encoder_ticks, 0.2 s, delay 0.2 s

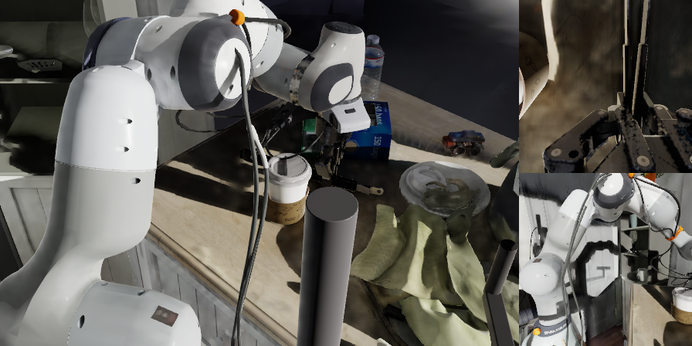R joints -18 32 -20 -100 14 129 77, 532 -383 19, -2 1 -100, 87 -50 -3, 21. Camera -445 -163 836, 78 -6 -63, -7 -100 0
1846,2411,1817,906,2209,3515,2919,21

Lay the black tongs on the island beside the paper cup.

1846,2410,1814,886,2218,3547,2936,0
